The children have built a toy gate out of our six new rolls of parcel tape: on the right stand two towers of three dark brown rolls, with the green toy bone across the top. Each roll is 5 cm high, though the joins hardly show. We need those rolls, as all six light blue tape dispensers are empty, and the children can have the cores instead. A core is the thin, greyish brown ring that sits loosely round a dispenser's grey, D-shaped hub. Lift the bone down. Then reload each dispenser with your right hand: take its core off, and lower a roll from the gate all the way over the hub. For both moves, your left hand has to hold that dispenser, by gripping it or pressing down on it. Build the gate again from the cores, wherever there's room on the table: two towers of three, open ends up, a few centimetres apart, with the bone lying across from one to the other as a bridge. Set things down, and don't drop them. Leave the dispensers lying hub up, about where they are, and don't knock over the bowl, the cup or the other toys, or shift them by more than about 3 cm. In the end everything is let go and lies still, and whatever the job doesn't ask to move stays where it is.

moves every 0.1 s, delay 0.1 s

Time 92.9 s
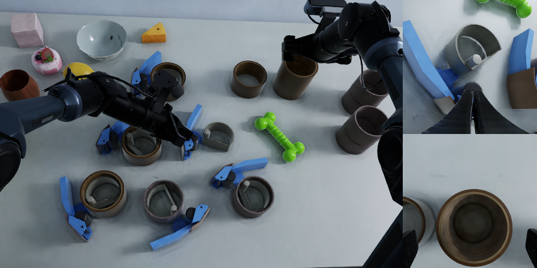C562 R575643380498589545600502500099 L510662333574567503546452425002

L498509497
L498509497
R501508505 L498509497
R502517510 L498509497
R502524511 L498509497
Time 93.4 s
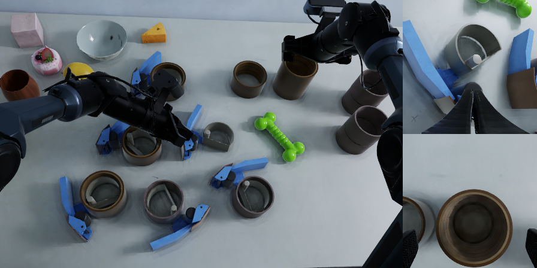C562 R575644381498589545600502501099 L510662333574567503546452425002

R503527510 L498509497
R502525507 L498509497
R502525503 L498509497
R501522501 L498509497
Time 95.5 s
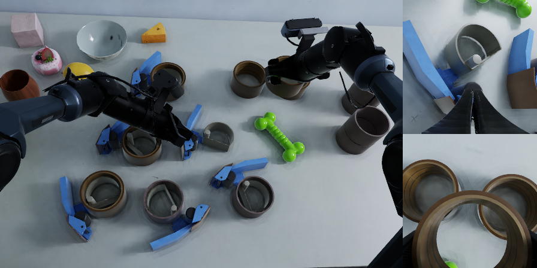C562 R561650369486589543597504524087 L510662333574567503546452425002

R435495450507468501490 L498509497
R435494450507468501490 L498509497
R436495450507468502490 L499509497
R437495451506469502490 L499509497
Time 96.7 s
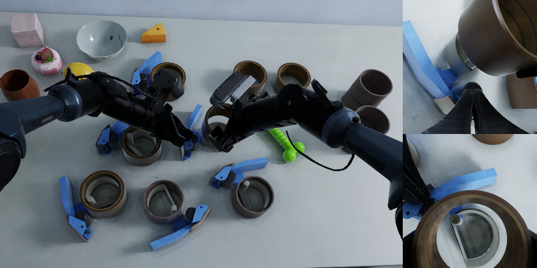C562 R524654337457585532564503577087 L510662333574567503546452425002

R498495500 L498509497
R498496500 L498509497
R499497500 L498509497
L498509497
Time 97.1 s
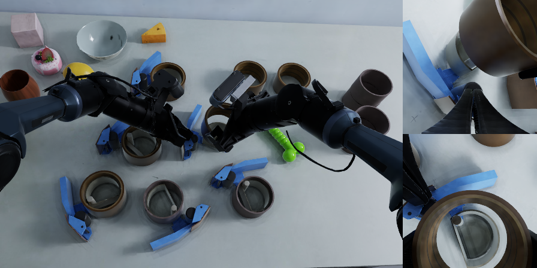C562 R524653337457584532563502578087 L510662333574567503546452425002

L498509497
L498509497
L498509497
R500504499 L498509497
R500509498499501499490 L498509497
R500513498 L499509497
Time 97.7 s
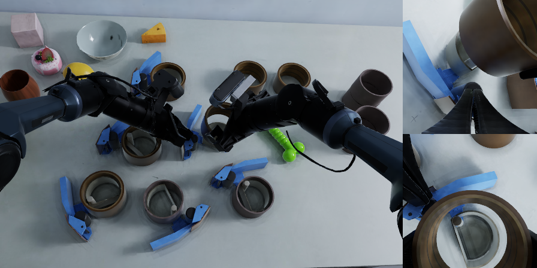C562 R523653337457584533563502578087 L510662333574567503546452425002

R500515498 L498509497
R503514499 L498509497
R504513498 L498509497
R505512497 L498509497
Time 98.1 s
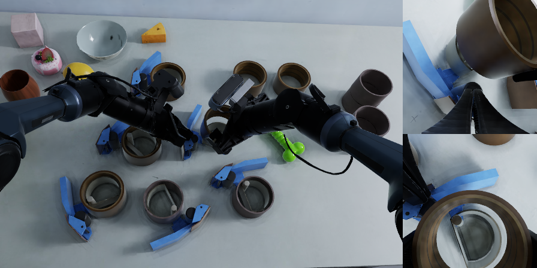C562 R523655337457584534563501577087 L510662333574567503546452425002

R506511497 L498509497
R505514498 L498509497
R504517500 L498509497
R502522501 L498509497
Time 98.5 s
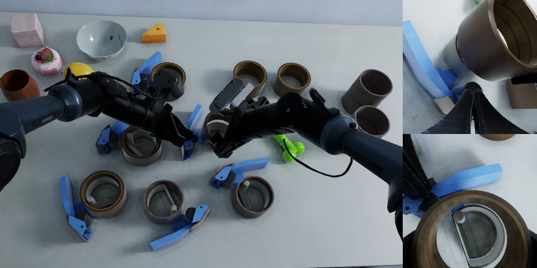C562 R524657336457584533563501578087 L510662333574567503546452425002

R500526501497501498490 L498509497
R499526501497500497490 L498509497
R499526500496500497490 L498509497
R498521500497500497490 L498509497
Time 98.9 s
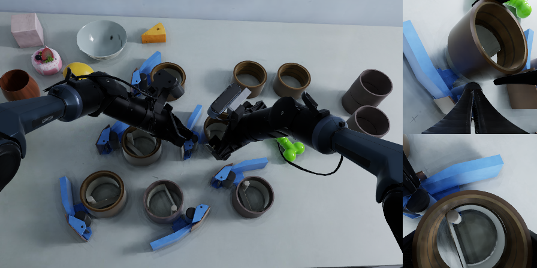C562 R524663337458585533563501577087 L510662333574567503546452425002

R498517501497500498490 L498509497
R498511501 L498509497
R499507502 L498509497
R499505501 L498509497
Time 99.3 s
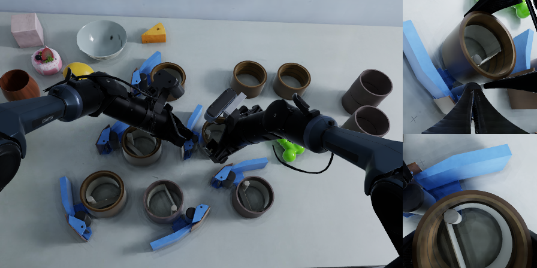C562 R523667337460586531563502577087 L510662333574567503546452425002

R500504501 L498509497
R500504501 L498509497
R500504501 L498509497
R500503501 L498509497
L498509497
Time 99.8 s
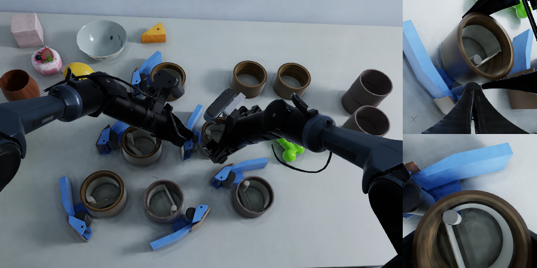C562 R523668337460586530563502578087 L510662333574567503546452425002

L498509497
L498509497
L498509497
R500501500500500499514 L498509497
R500501500500500499513 L498509497
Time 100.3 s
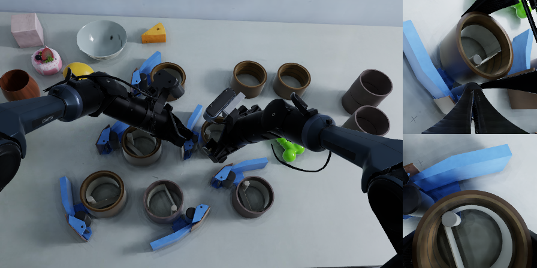C562 R523668337460586530563502577088 L510662333574567503546452425002

R500500500500500500509 L498509497
L498509497
L498509497
L498509497
R500487499 L498499497
R500474499 L498489497
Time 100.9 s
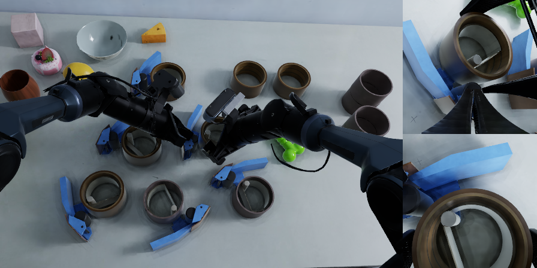C562 R523668337461587530563502577099 L510662333574567503546452425002

R502459495 L499476496499502502500
R504450491 L501462495500503502500
R515462470499499499500 L511463485504510501500
R525477452498498498500 L522466477508516499500
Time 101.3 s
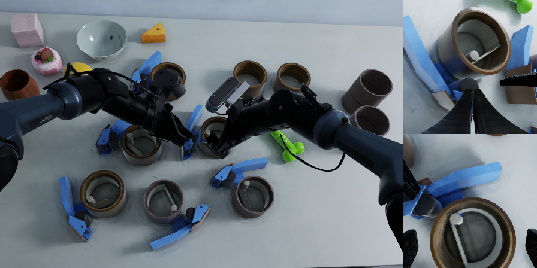C562 R524656336460586531563501577099 L509660331571570501548453426002

R533492437497497497500 L529477468511521498500
R537500431496497497500 L532483464512523498500
R538503431497497497500 L531485466513523497500
R537503433498497497500 L529486468512522496500
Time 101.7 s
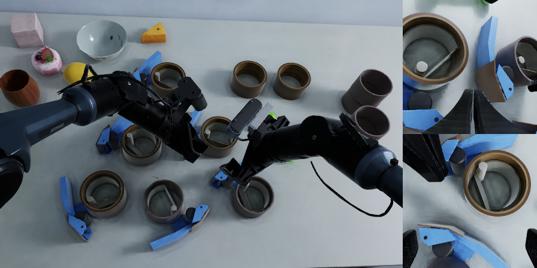C562 R533652318461587529562502579099 L518657321570571492531459414002

R530503445498498498500 L523485476510518496500
R524503456498498498500 L518487483508514496500
R514502474 L510488492505509497500
R508502485 L505489497503505497500
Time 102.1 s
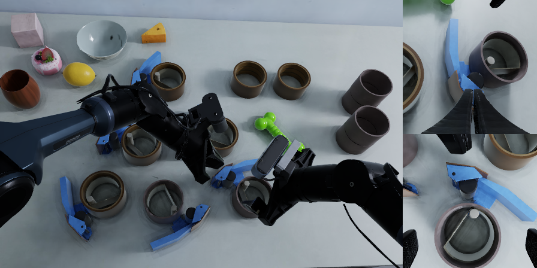C562 R542651301462588528560501580099 L526656313569570486514467407002

R504502493 L502489500501503498500
R503503495 L501489501
R503503495 L501488501
R503503495 L501488501
